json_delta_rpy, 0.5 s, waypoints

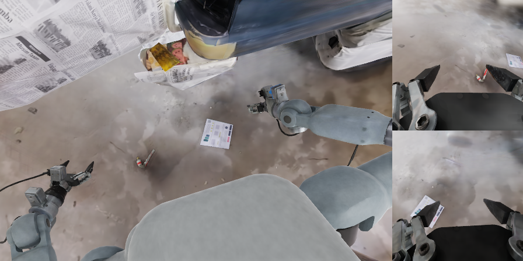R 392 -366 197, 50 2 -87, 5 -100 0, 101. L 351 399 266, 69 -34 -64, -35 -93 12, 101. Camera 109 8 1191, 23 -7 -97, -30 -95 0

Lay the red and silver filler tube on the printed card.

{"right": {"position": {"x": -0.2, "y": 0.0, "z": -0.2}}, "left": {"position": {"x": 3.4, "y": -118.4, "z": -127.3}, "rotation": {"roll": 2.6, "pitch": 3.6, "yaw": -10.6}}}
